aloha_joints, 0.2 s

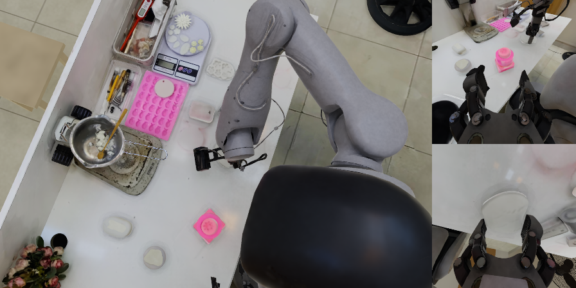R joints -162 54 123 -121 30 39 23, 240 -190 21, 0 0 -100, 49 -87 0, 80. L joints 152 -37 -82 -126 81 -1 28, 148 146 133, 65 -71 -27, -74 -67 0, 68. Camera 228 9 1235, 6 -17 -98, -94 -33 0
[2.655, -0.638, -1.424, -2.196, 1.420, -0.013, 0.496, 0.56, -2.823, 0.941, 2.142, -2.114, 0.530, 0.688, 0.403, 0.66]

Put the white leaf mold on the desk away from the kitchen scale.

[2.655, -0.638, -1.424, -2.196, 1.420, -0.013, 0.496, 0.57, -2.841, 0.973, 2.116, -2.087, 0.560, 0.665, 0.359, 0.59]
